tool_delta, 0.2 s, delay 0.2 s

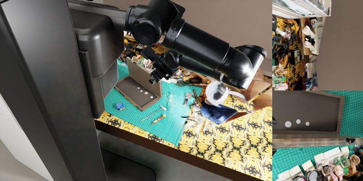R 94 723 841, -18 84 51, 73 -23 64, 37. L -263 596 991, 53 29 80, 84 -1 -55, 107. Camera 869, 0 69 72, 100 0 0

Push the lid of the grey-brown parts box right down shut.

R496425511496501497499
